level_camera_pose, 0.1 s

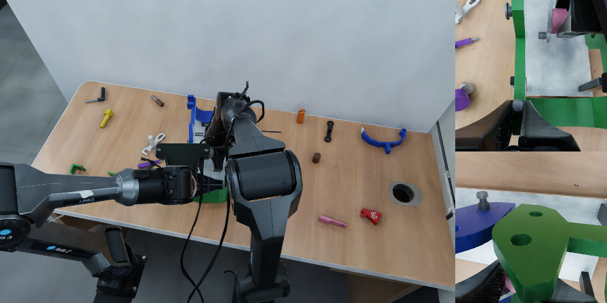R -32 731 512, -20 96 20, 1 20 -98, 29. L -87 714 401, 0 87 49, 100 0 1, 11. Camera 807, 1 82 57, 100 -1 0
R492683378480596520501520402029 L478678350500587549600500501011

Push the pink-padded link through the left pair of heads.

R491683378481596520502521402000 L478678350500587549600500501000
